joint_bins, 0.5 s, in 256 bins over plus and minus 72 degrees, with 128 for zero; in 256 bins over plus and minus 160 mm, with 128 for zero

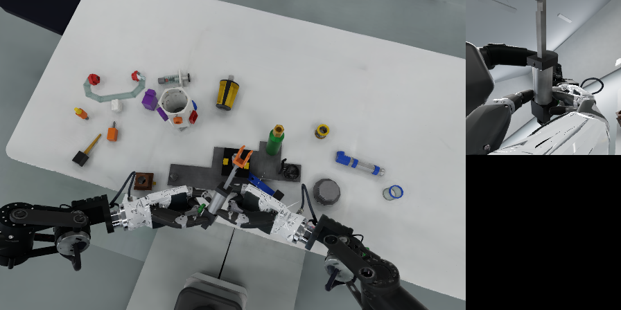R joints 55 -17 -15 64 0 36 26, 293 43 172, -39 80 45, 62 59 -52, 22, tips -1 105 196, -2 160 204, -11 117 143, -31 122 144, -48 129 144. L joints -28 43 -6 -103 11 -1 -22, 275 51 157, 14 -90 41, 78 -15 -61, 24, tips 26 104 197, 28 159 206, 31 119 145, 50 121 142, 66 128 140. Camera 241 -21 760, 25 12 -96, 36 -93 -2

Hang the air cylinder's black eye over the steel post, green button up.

128 128 128 124 128 132 128 138 128 122 129 128 135 130 128 128 128 128 128 128 128 128 128 128 128 128 128 128 128 128 0 128 128 128 128 128 128 128 128 128 128 128 128 128 128 128
